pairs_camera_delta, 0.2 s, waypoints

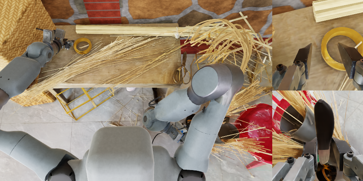R 301 228 1086, 75 37 55, -55 80 22, 23. L -365 -277 1244, 18 -39 90, 97 23 -9, 39. Camera 1572, -1 -35 -93

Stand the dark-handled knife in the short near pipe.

R: position x=+12 y=+20 z=+11 rotation rx=-6.2 ry=-0.9 rz=-3.1 grip=-23 | L: position x=+0 y=+0 z=+0 grip=+1
